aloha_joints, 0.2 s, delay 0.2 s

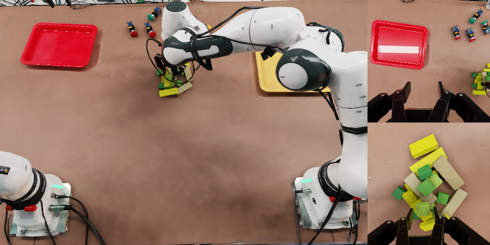R joints 34 50 17 -77 -6 128 76, 483 47 60, -8 11 -99, -45 -89 -6, 44. L joints -11 3 -1 -103 0 111 -14, 595 415 358, 9 -3 -100, 4 -100 4, 59. Camera -179 -14 1016, 41 0 -91, -2 -100 -1
[-0.191, 0.046, -0.012, -1.791, 0.005, 1.945, -0.239, 0.67, 0.601, 0.866, 0.294, -1.339, -0.097, 2.234, 1.332, 0.51]

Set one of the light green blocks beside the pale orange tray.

[-0.251, -0.003, -0.067, -1.945, 0.081, 2.095, -0.421, 0.52, 0.606, 0.883, 0.290, -1.328, -0.097, 2.240, 1.332, 0.51]
